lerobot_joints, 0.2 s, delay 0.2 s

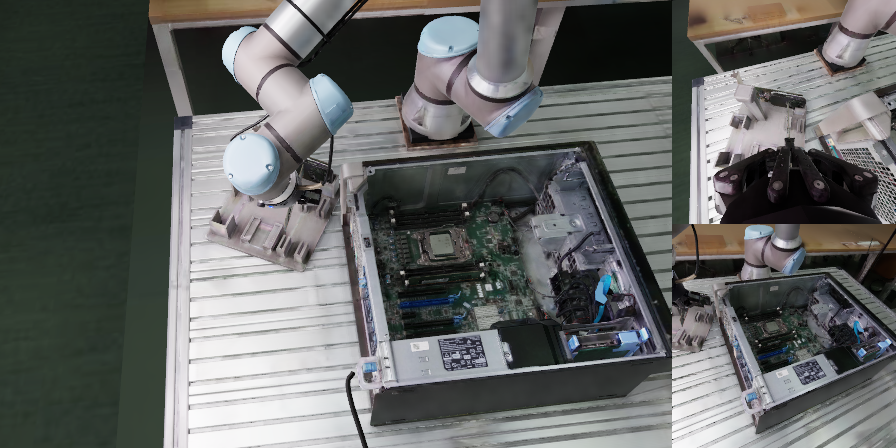R joints 30 -79 109 -99 -106 -37, 260 -329 121, -44 17 -88, 33 94 1, 2. Camera 943 -330 1055, -55 6 -83, 11 99 0
{"j1.pos": 30.4, "j2.pos": -79.1, "j3.pos": 109.5, "j4.pos": -98.8, "j5.pos": -106.3, "j6.pos": -36.9, "grip.pos": 2}

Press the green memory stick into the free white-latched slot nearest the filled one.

{"j1.pos": 46.2, "j2.pos": -95.0, "j3.pos": 108.6, "j4.pos": -90.7, "j5.pos": -112.2, "j6.pos": -61.7, "grip.pos": 0}
